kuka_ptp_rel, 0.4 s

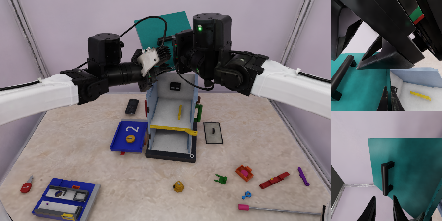R joints 54 104 106 -9 35 89, 399 -25 424, 94 32 -10, -8 -10 -99, 25. L joints -40 99 87 4 21 43, 379 2 358, 47 -87 -14, -72 -29 -63, 5. Camera -174 19 664, 76 -2 -65, -2 -100 0

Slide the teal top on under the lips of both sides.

R: PTP_REL {A1 0.03, A2 -0.04, A3 -0.08, A4 0.12, A5 0.05, A6 0.01}
R: GRIP(25.5)
L: GRIP(0.0)
